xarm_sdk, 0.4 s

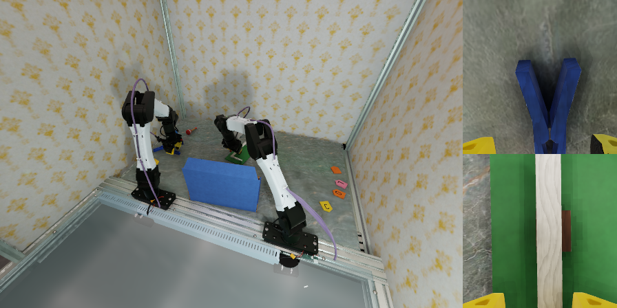R 398 45 53, 41 -9 -91, -26 -97 -2, 35. L 315 389 26, 0 -1 -100, 100 -10 0, 48. Camera -395 -209 710, 73 25 -64, 32 -95 0
right.set_servo_cartesian([397.8, 45.4, 52.6, -178.5, -24.5, -15.6])
right.set_gripper_position(324)
left.set_servo_cartesian([315.0, 389.2, 25.6, 179.9, 0.3, 84.3])
left.set_gripper_position(442)

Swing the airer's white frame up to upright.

right.set_servo_cartesian([396.7, 39.8, 33.3, -180.3, -24.1, -14.2])
right.set_gripper_position(314)
left.set_servo_cartesian([318.5, 390.4, 11.2, 179.9, 0.3, 84.7])
left.set_gripper_position(445)
